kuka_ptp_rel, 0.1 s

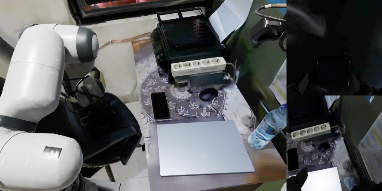R joints 8 -64 5 -162 -1 127 13, 351 -236 407, 50 1 -87, -1 -100 -2, 89. L joints 5 65 8 -106 -40 162 -15, 498 447 -224, -6 -9 -99, 88 -47 -1, 89. Camera -101 -4 712, 64 18 -75, 17 -98 -9

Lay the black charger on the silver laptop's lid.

L: PTP_REL {A1 0.08, A2 0.46, A3 -0.12, A4 0.35, A5 -0.04, A6 0.14, A7 0.05}
